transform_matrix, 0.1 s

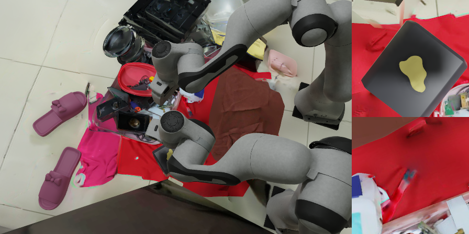R 572 -45 156, -20 7 -98, 34 94 0, 5. L 502 179 212, 0 0 -100, 100 -1 0, 49. Camera 401 431 1376, 10 -29 -95, -94 -33 0
right matrix: -0.921 0.336 -0.196 0.572 0.329 0.942 0.067 -0.045 0.207 -0.003 -0.978 0.156; gripper: 0.005
left matrix: 0.013 1.000 0.001 0.502 1.000 -0.013 0.001 0.179 0.001 0.001 -1.000 0.212; gripper: 0.049

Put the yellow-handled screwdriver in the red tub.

right matrix: -0.922 0.333 -0.194 0.580 0.327 0.943 0.066 -0.046 0.206 -0.002 -0.979 0.149; gripper: 0.000
